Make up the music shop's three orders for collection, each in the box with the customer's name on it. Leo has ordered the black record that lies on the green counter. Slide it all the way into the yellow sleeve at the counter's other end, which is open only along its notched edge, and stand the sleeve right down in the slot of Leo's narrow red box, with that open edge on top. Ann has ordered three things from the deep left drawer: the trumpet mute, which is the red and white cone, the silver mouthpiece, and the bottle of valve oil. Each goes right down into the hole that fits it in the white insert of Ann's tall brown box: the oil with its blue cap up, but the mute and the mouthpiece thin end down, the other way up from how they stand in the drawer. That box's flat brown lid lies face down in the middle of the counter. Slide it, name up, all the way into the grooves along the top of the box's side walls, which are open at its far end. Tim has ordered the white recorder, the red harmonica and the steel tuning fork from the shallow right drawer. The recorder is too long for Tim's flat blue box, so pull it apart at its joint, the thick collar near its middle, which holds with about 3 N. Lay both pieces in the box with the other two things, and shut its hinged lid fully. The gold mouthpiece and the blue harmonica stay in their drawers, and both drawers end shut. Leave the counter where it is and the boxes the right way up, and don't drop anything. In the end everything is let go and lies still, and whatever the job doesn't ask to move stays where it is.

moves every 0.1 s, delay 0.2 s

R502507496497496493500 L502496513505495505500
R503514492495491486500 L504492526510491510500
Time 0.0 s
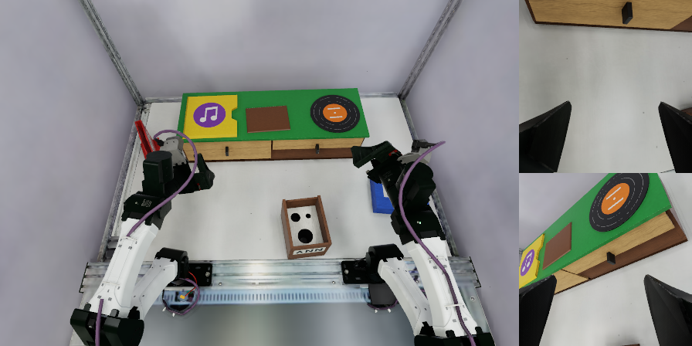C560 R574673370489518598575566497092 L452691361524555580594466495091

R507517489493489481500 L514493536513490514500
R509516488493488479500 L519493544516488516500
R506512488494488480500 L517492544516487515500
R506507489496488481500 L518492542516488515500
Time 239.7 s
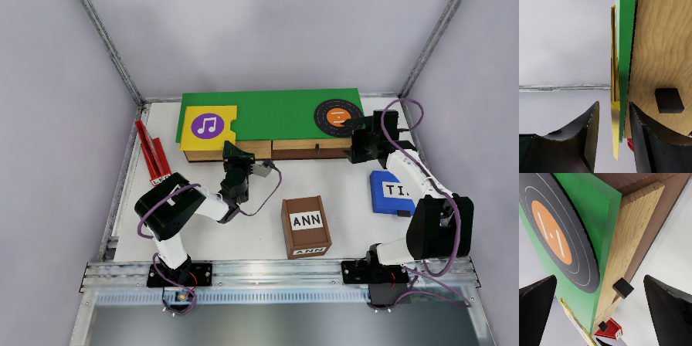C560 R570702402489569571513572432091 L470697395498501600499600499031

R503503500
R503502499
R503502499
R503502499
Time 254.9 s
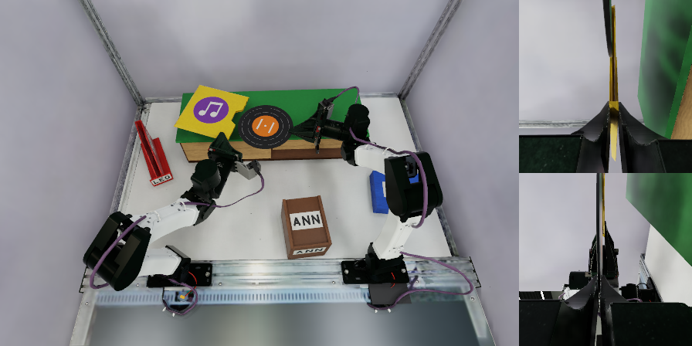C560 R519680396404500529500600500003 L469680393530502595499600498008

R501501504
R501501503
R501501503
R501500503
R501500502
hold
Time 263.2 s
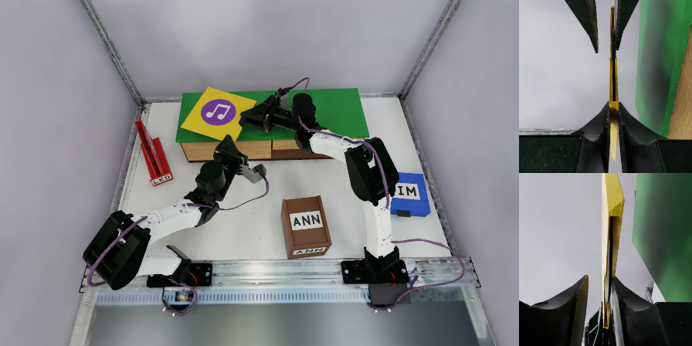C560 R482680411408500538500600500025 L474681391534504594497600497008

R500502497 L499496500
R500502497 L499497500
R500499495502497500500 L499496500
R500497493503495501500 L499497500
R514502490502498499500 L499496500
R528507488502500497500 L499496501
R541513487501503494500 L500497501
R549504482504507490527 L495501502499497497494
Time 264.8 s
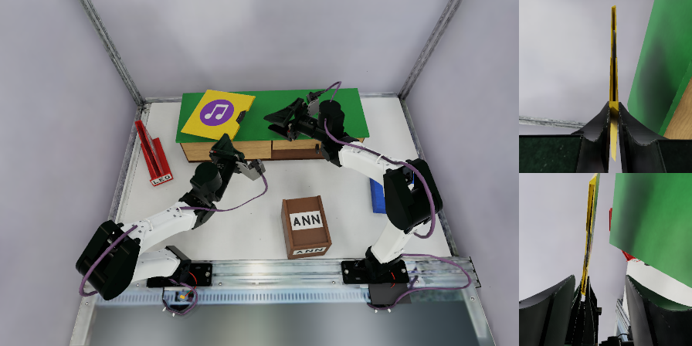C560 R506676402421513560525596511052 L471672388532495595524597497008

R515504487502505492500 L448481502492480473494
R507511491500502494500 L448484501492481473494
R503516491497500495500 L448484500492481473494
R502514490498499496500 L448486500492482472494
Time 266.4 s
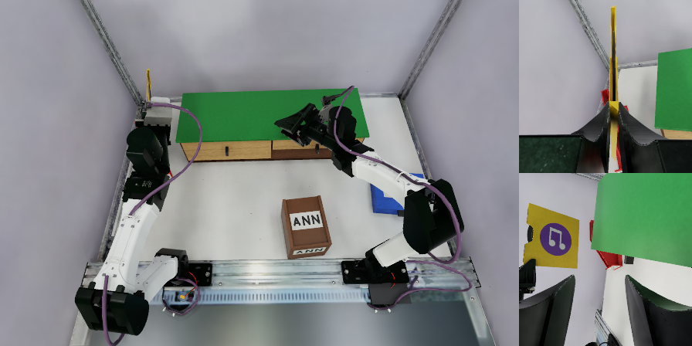C560 R513676397429519568536592513052 L419652386473502596592529526008

L467497503496489479494
L473494502497490484494
L477492500499491487494
L481491499499492490494
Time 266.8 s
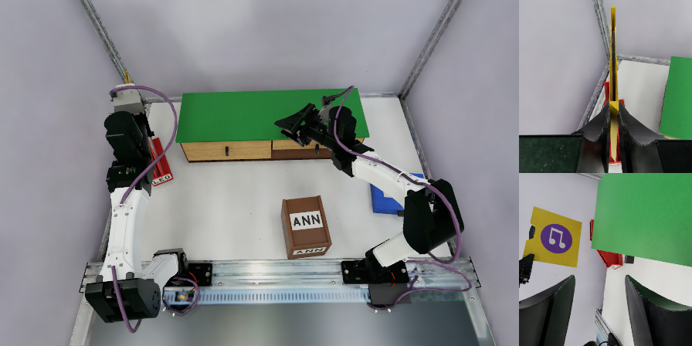C560 R513676397429519568536592513052 L409651389465511593593511534008

L483497498499493492494
L484502497498493493494
L484506496497493494494
L484508497497492494494
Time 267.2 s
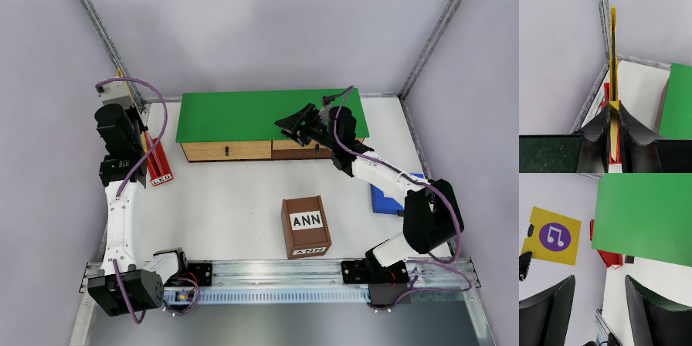C560 R513676397429518568536592513052 L406649389463512592593504537008

L484509497497492494494
L484510497497492494494
L485509496497493495494
L486508496497493496494
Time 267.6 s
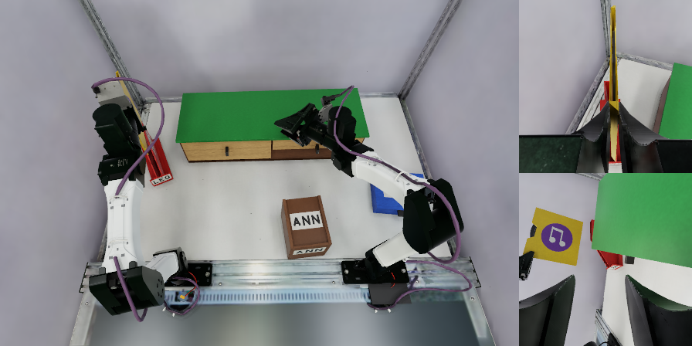C560 R513676398429518568536592513052 L405651390462514591592501538008

L488507496496494497494
L489507496496494497494
L489507496496494497494
L489506496497494497494
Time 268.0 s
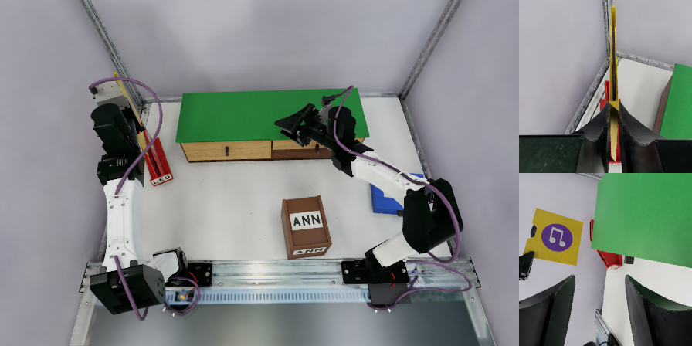C560 R513676398429518568536592513052 L404651390462514591592501539008

L490504496497494498494
L493500496498495498494
L495496497500496499494
L496493497502497500494
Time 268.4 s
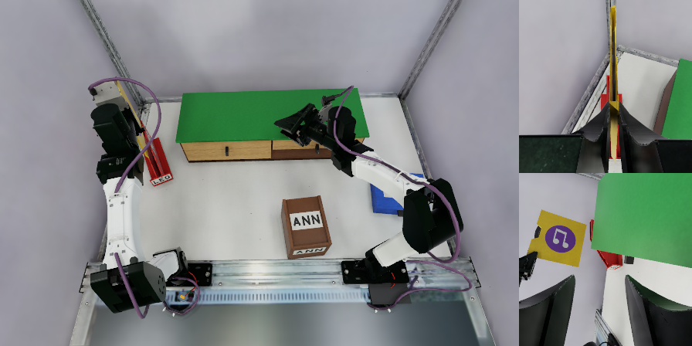C560 R513676398429518568536592513052 L402654389460519590591500541008

L497494498
L499496499
L500496499
L500496500
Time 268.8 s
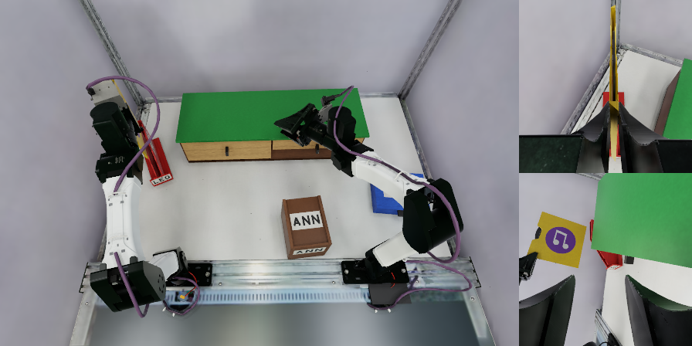C560 R513676398429518568536592513052 L401654389457519588590499543008

L501496500
L501497500
L501497500
L501497500
L501497500
hold
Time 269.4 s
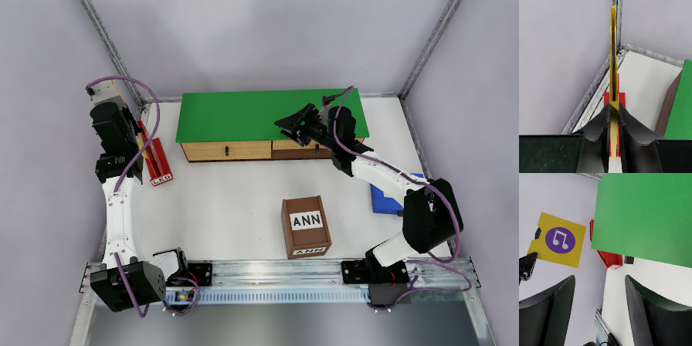C560 R513676398429518568536592513052 L401653389457518588590499544008

hold
L501503501
L501503501
L501503501
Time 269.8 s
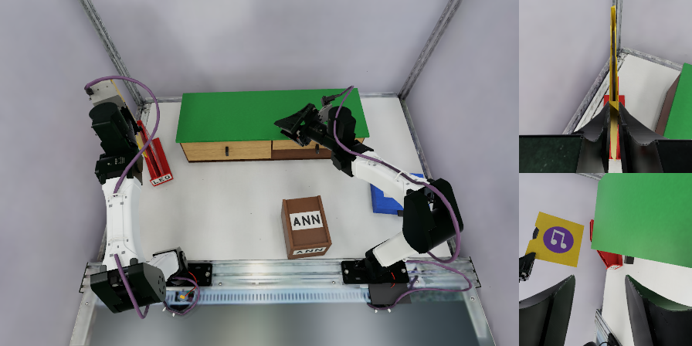C560 R513676398429518568536592513052 L401652389457517589590499544008

L501504501
L500504501
L500510504497501500494
L499516507495501499494
L499521510493501499494
L498524512493501498494
L498524511493500499494
L499518507494500499494
L499516506495500499494
L499516506495501499494
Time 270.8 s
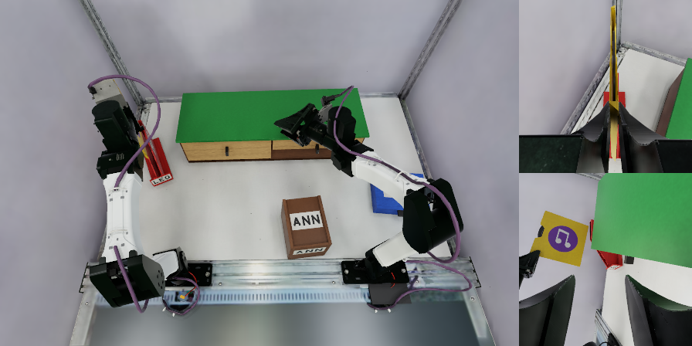C560 R513676398429518568536592513052 L401656391457521588590500544008

L499518507495501499494
L499519507494501499494
L499518506495500499494
L499516505495500499494
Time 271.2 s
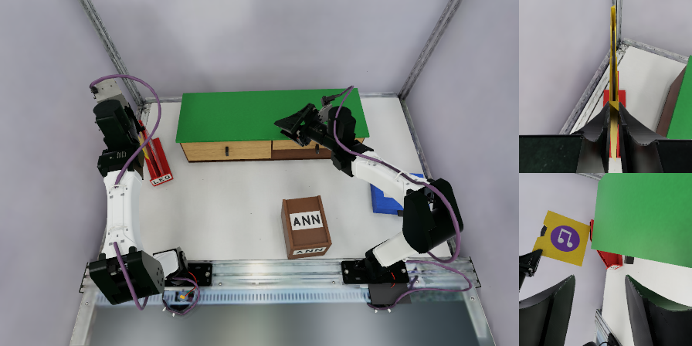C560 R513676398429518568536592513052 L400658392457523587590500544008

L500514504496500499494
L500512503496501499494
L500511503497501499494
L500511502497501499494
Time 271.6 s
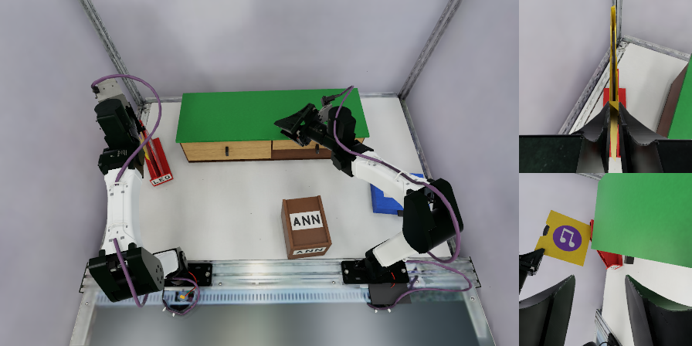C560 R513676398429518568536592513052 L400659393457524587590500544008

L500511502497500500494
L500510502497500500494
L500509502
L500507501
L500504500
hold
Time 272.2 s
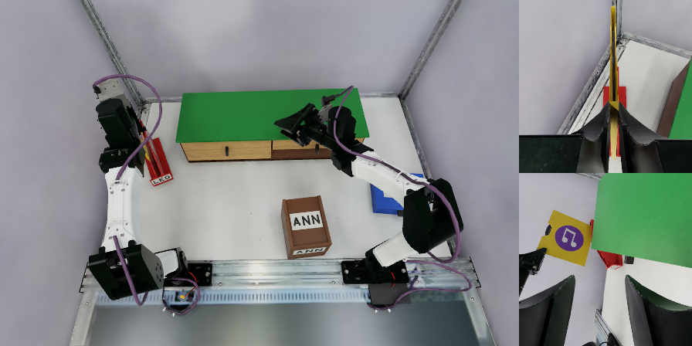C560 R513676398429518568536592513052 L400662394458527587590501544008

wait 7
L501494498498500500494
L501488497497500499494
L501476499499501499494
L500463501502501499494
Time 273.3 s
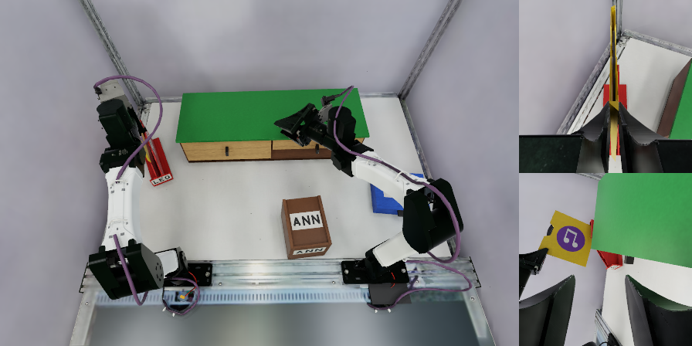C560 R513676398429518568536592513052 L400663393458528586590501544008

L501461499506501499494
L503466495507501499494
L503481492505500499494
L502488489505500498494
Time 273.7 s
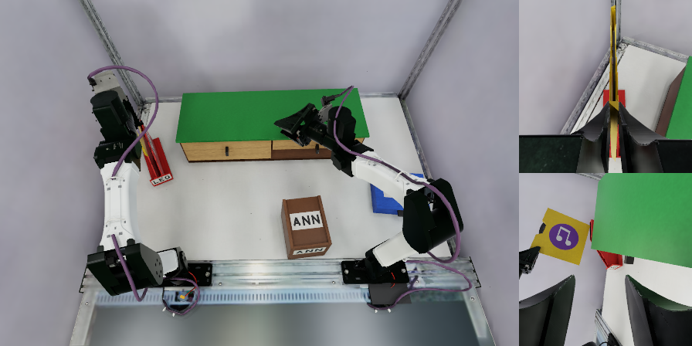C560 R513676398429518568536592513052 L400655394458525587590500543008

L502490487505500498494
L502495487505500498494
L502500489505500497494
L502500494504500497494
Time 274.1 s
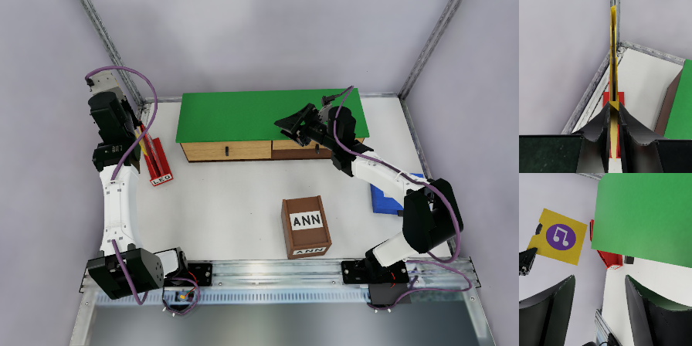C560 R513676398429518568536592513052 L400653392458523588590500543008

L502497497504500497494
L501493499504500498494
L501492499504500498494
L501493498504500498494
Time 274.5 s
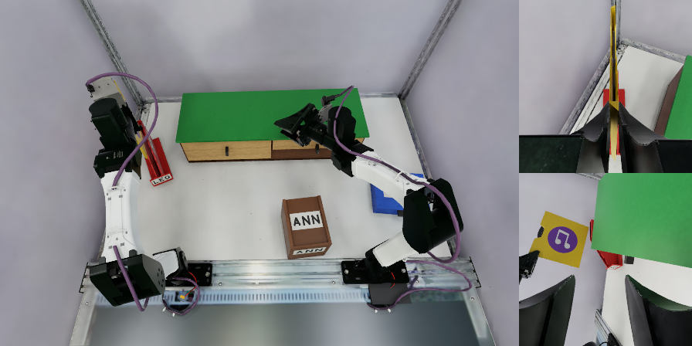C560 R513676398429518568536592513052 L401655390458523588590499543008

L501494498503500498494
L501494498503500498494
L501495499
L501497499
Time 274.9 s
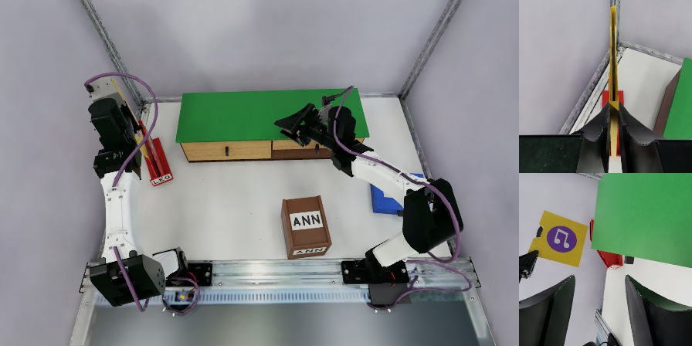C560 R513676398429518568536592513052 L401654390458521588590498543008

hold
hold
hold
hold
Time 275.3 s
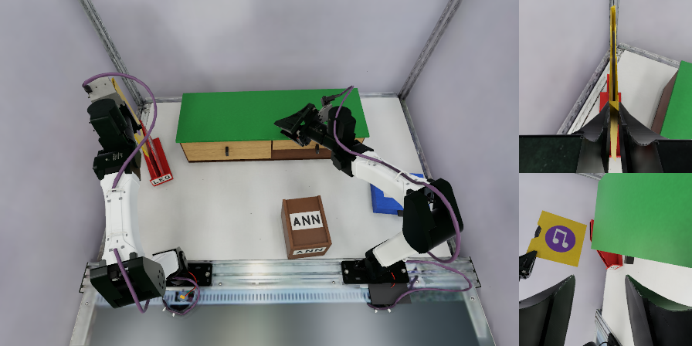C560 R513676398429518568536592513052 L401653390459520589590496543008

L499502501
L498504502499499500494
L497509504497499500494
L497514507496500499494
L497518508495500499494
L497517508495500499494
L498518509494500499494
L498517508495500499494
L498517508495500499494
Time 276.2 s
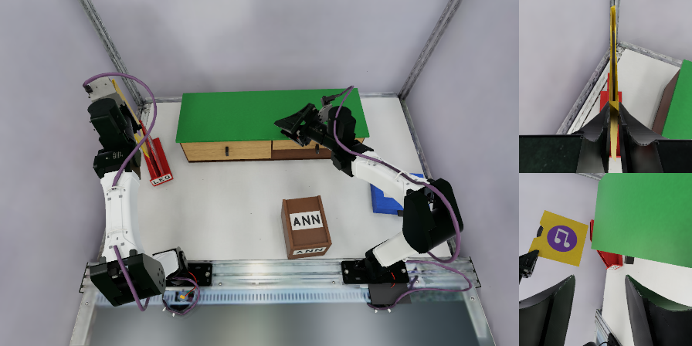C560 R513676398429518568536592513052 L400655391459522588590496543008

L498517508495500499494
L498518508494500499494
L498516507495500499494
L499514506496500499494
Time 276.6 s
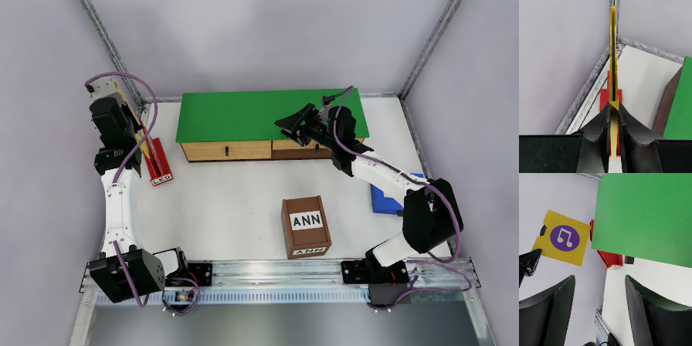C560 R513676398429518568536592513052 L400657392459525588590497543008

L499510504497500499494
L499509503497500500494
L499509503497500500494
L499509503497500500494
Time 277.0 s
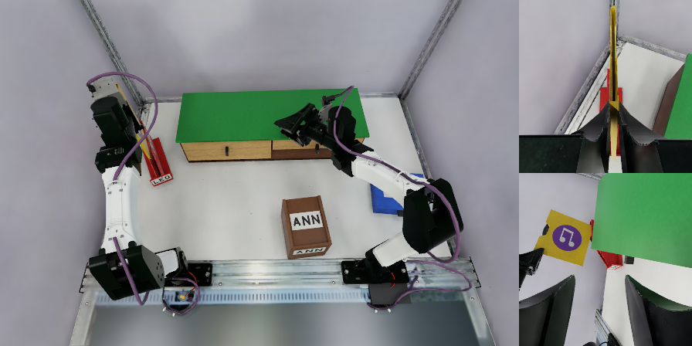C560 R513676398429518568536592513052 L400659393459526587590497543008

L499508503
L500507502
L500504501
hold
hold
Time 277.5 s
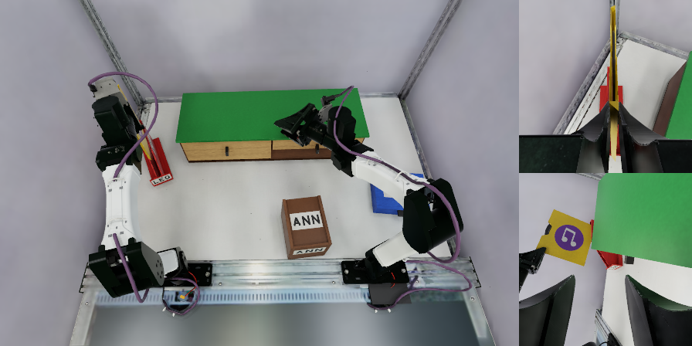C560 R513676398429518568536592513052 L400661394459528587590497543008

hold
L501500497507499503494
L501500496514499505494
L503507491516499506494
L504501487519499507494
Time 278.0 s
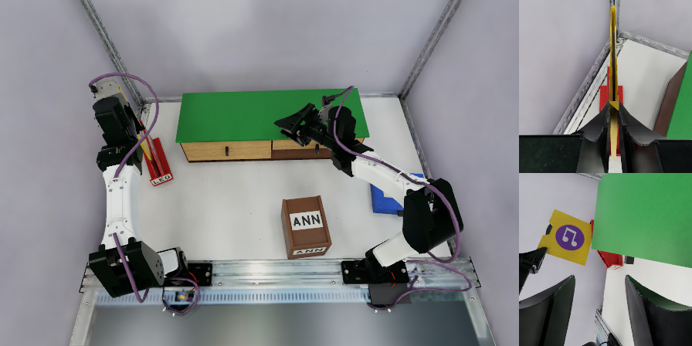C560 R513676398429518568536592513052 L400665394459527587590497543008

L505494487521499508494
L506493487521499509494
L505498489519500508494
L505504491516500507494
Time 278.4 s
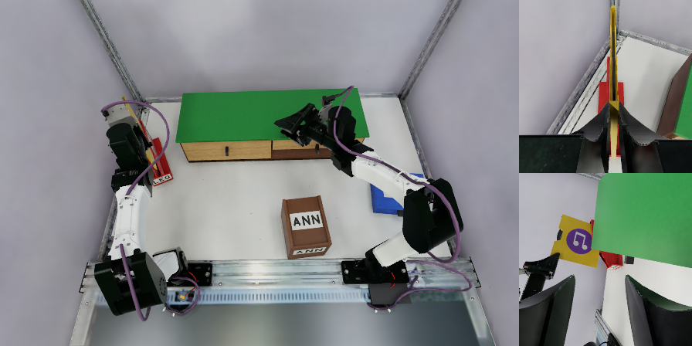C560 R513676398429518568536592513052 L402674389458516589590496543008

L503504496513500505494
L501501501511500505494
L499497504510500504494
L498498506509499504494
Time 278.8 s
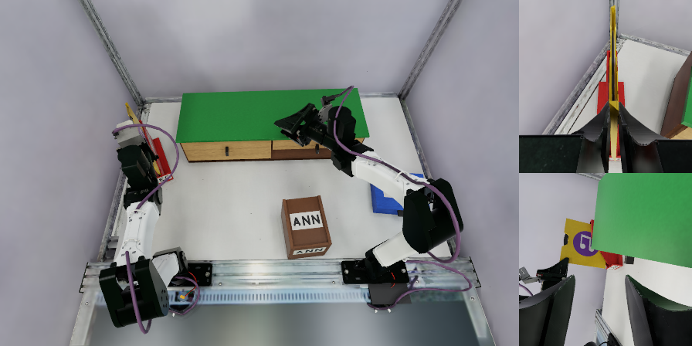C560 R513676398429518568536592513052 L403682386458509590590496542008

L499502505507499503494
L499504504507500503494
L499507503506500502494
L500509502505500502494
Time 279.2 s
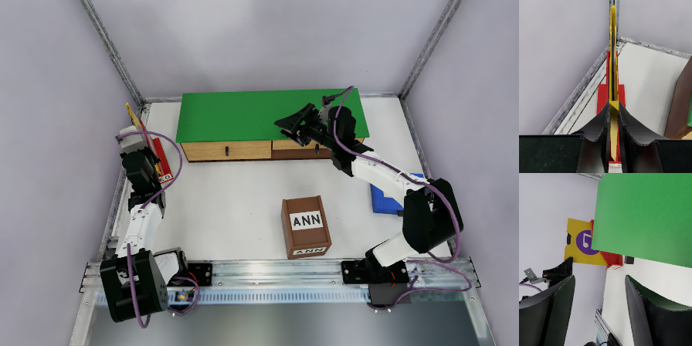C560 R513676398429518568536592513052 L402686387458505590590496543008

L500509502503500501494
L499506501503499501494
L500502501503500501494
L500502501
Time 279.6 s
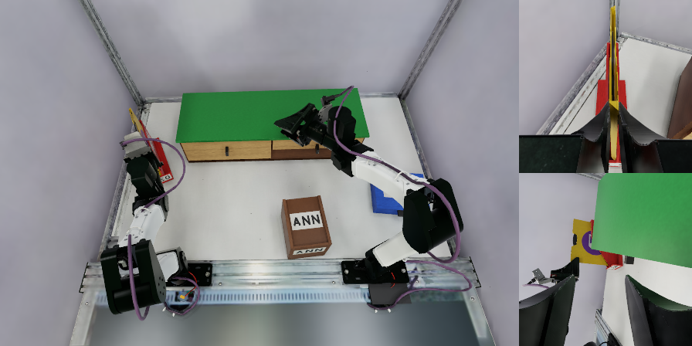C560 R513676398429518568536592513052 L402691388458504590590496543008

L500503501
L500502501502500501494
L500503501
L499503500501499501494
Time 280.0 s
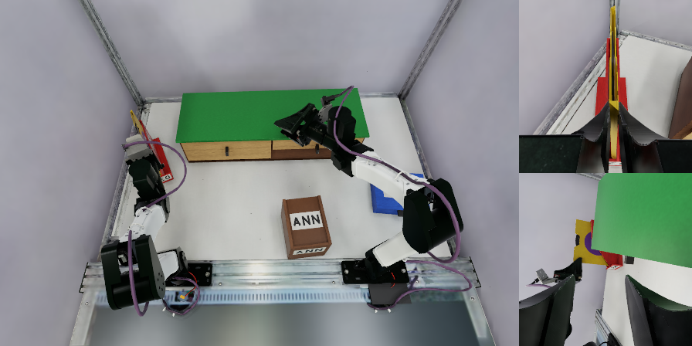C560 R513676398429518568536592513052 L402694388458505590590496543008

L500503500
L500502500
L500502500
hold
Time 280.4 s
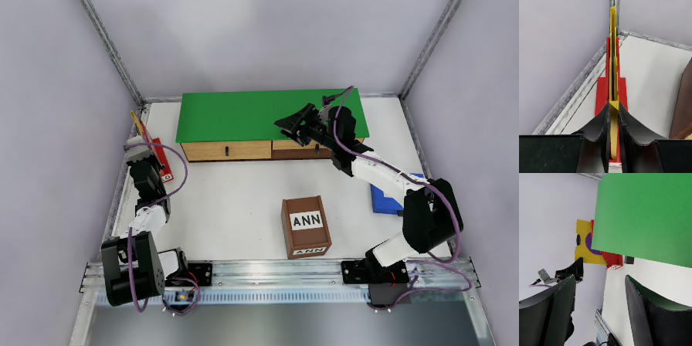C560 R513676398429518568536592513052 L402695388458503590590496543008

hold
hold
hold
hold
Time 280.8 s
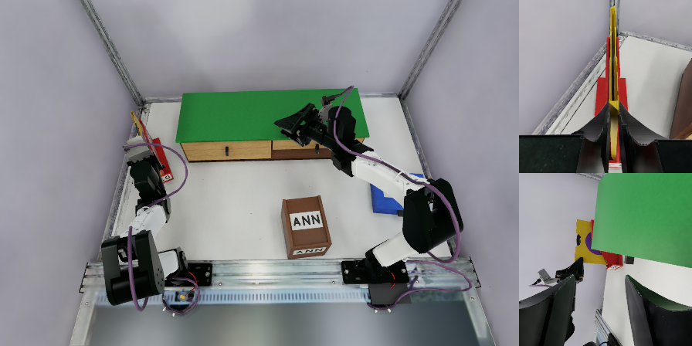C560 R513676398429518568536592513052 L402695388457503590590496543008

hold
hold
L500501500499500500524
L500501500500500500524
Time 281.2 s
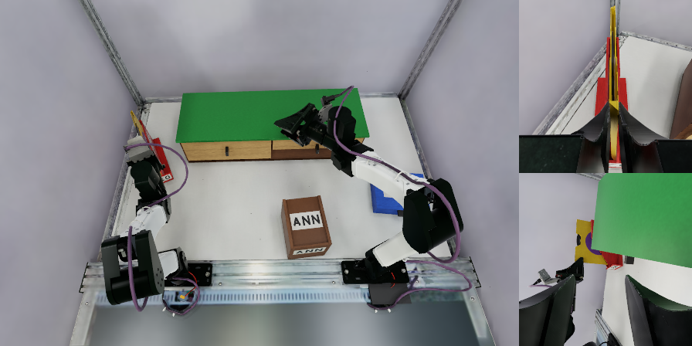C560 R513676398429518568536592513052 L402695388457503590590497543008

L500501500499500500521
L500506499
L500509499496501499500
L500509499496501499500
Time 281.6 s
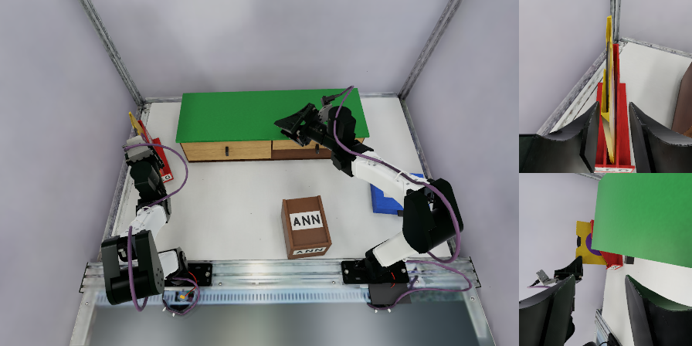C560 R513676398429518568536592513052 L402693388457500590590496543030

L501508499496501499500
L501508499497501499500
L500506499
L502504492491500498540
L506505484483500495540
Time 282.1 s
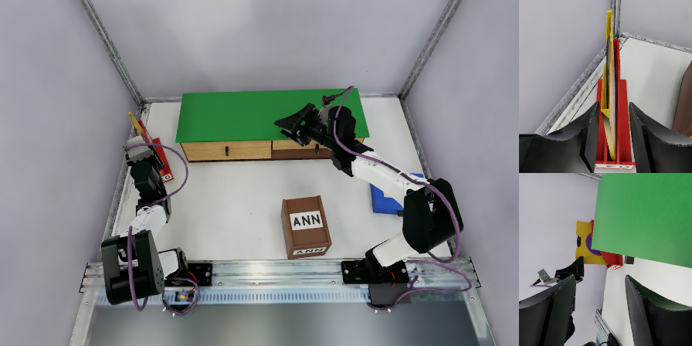C560 R513676398429518568536592513052 L402695388457502590590497543030

L511479477477500493530
L513449475476500492500
L511458481481500493500
L508490483483499494500
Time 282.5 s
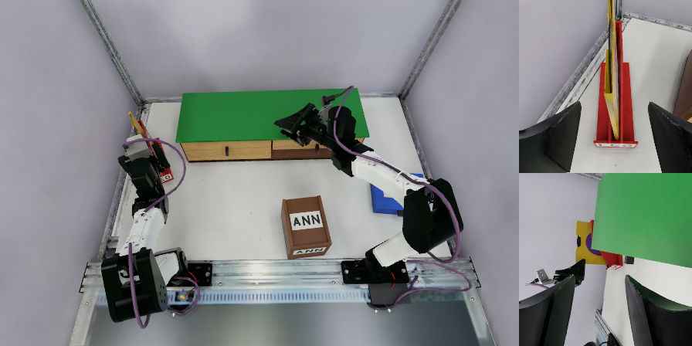C560 R513676398429518568536592513052 L404687384458516589591500542070

L503528487483498494500
L502530492487498495500
L501514497494498497500
L500504499499498498500
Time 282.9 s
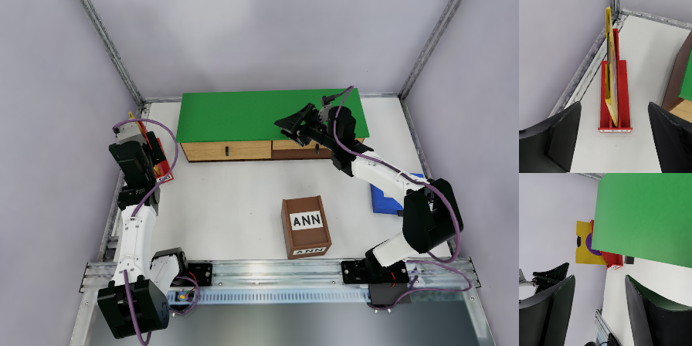C560 R513676398429518568536592513052 L406684380460529587591502542070

L500497500
L499495501502498499500
L500495501
L500495501
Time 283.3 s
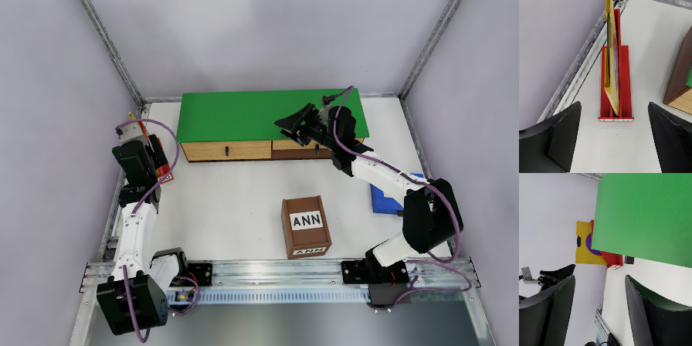C560 R513676398429518568536592513052 L406686379459532585590501543070

L500495501
L499495501
L499495501
L499495501
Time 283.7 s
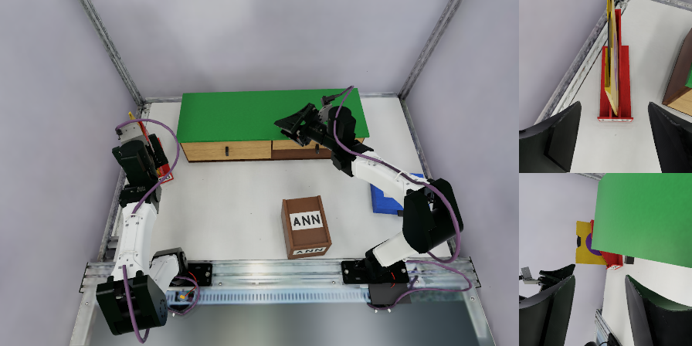C560 R513676398429518568536592513052 L406686379458532585590501544070

L500495501
L500495501
L500496501
L500497501
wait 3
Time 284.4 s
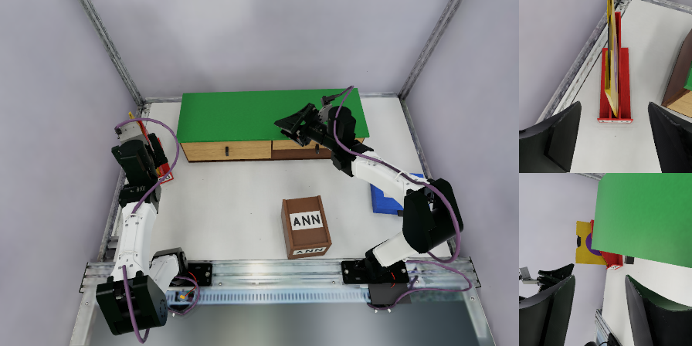C560 R513676398429518568536592513052 L406685379458532585590501544070

hold
hold
hold
hold
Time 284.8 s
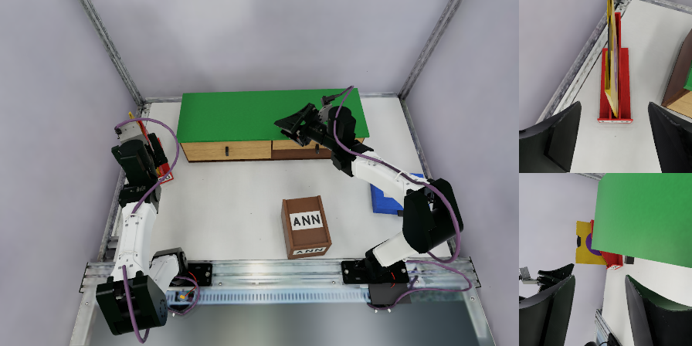C560 R513676398429518568536592513052 L406685379458531585590501544070

hold
hold
hold
hold
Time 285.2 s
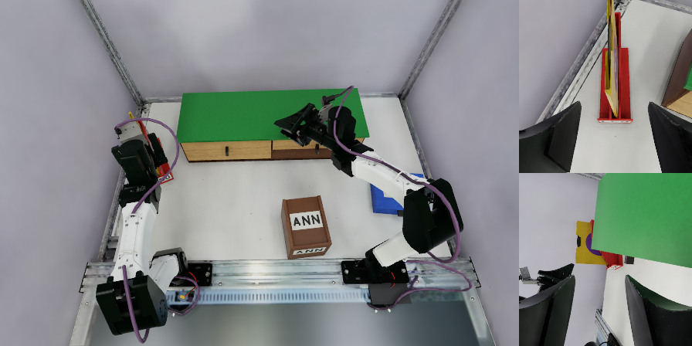C560 R513676398429518568536592513052 L406685379458531585590501544070

hold
hold
hold
hold
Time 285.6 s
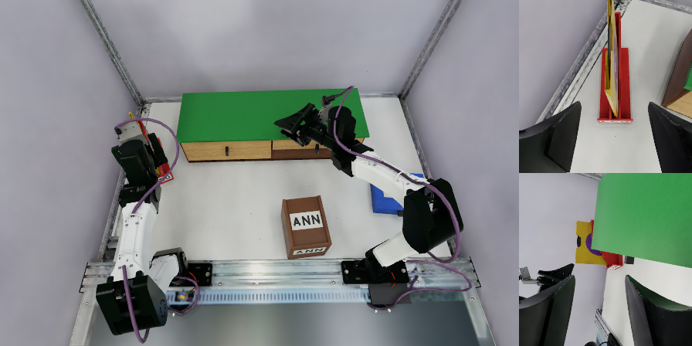C560 R513676398429518568536592513052 L406685379458531585590501544070

done
